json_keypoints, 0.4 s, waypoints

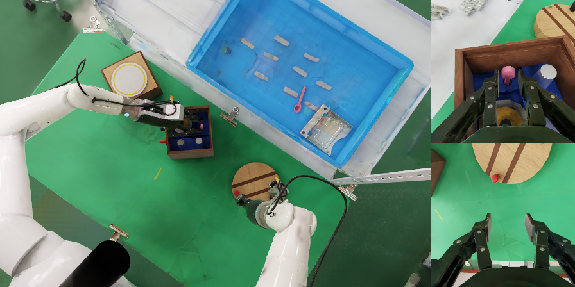R 394 -206 188, -5 21 -98, -17 -97 -19, 49. L 528 82 120, 40 -69 -61, -85 -52 2, 28. Camera 329 -141 1539, 13 10 -99, 60 -80 0
{"right": {"points": [399.7, -230.2, 305.4, 399.5, -172.2, 194.9, 387.5, -238.9, 181.4]}, "left": {"points": [479.7, 164.5, 192.8, 507.4, 69.6, 120.7, 548.5, 94.6, 119.6]}}

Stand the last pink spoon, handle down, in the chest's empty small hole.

{"right": {"points": [399.8, -230.2, 305.5, 399.7, -171.5, 195.1, 387.5, -239.4, 181.4]}, "left": {"points": [479.9, 165.0, 243.8, 508.1, 70.2, 171.8, 549.0, 95.1, 170.8]}}
